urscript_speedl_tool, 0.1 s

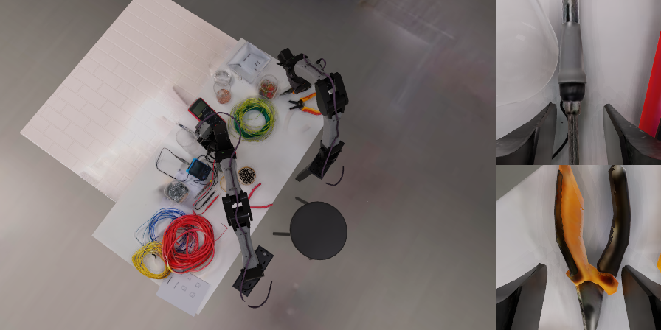R 241 1319 643, 42 89 20, 38 3 -93, 58. L -199 1328 367, -68 56 47, 58 3 81, 37. Camera 1351, 0 98 18, 100 0 0

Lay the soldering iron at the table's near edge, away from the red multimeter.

speedl(in_tool([0.000, 0.000, 0.000, 0.00, 0.00, 0.00]), a=5) # right
rq_move(83) # right
speedl(in_tool([0.000, 0.000, 0.000, 0.00, 0.00, 0.00]), a=5) # left
rq_move(150) # left
